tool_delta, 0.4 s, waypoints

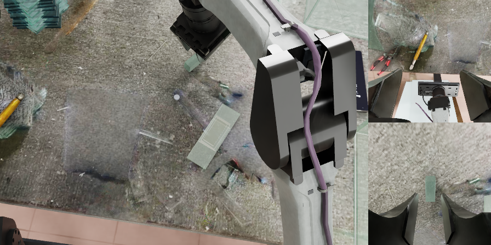R 75 653 412, 24 94 24, 70 0 -72, 35. L -240 402 303, 4 90 43, 99 1 -11, 87. Camera 699, 7 93 37, 100 -8 0

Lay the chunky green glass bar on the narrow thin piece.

R491503519499499499501 L500500500
